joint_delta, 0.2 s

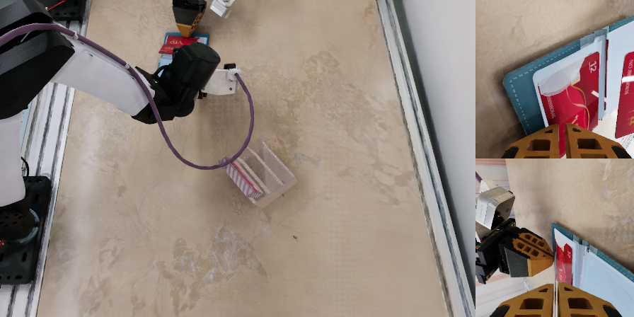R joints 34 114 53 25 -42 64, 315 43 59, 12 88 -45, -8 -45 -89, 0. L joints -8 113 64 -48 41 10, 285 155 22, -19 -63 -75, -22 -72 66, 0. Camera 382 -537 753, 2 44 -90, 100 -3 1

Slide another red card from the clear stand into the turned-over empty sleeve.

R500511489533494501499 L499521489511438497500
